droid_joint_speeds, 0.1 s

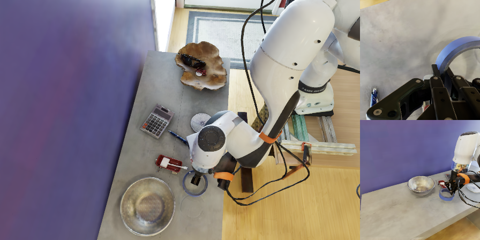R joints 39 30 2 -126 -6 157 68, 411 366 59, 1 0 -100, 35 94 1, 12. Camera 470 595 937, 3 -46 -89, -100 -7 0

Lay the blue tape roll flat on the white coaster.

[-0.07, -0.23, 0.01, -0.12, 0.03, -0.11, -0.08, 1.00]
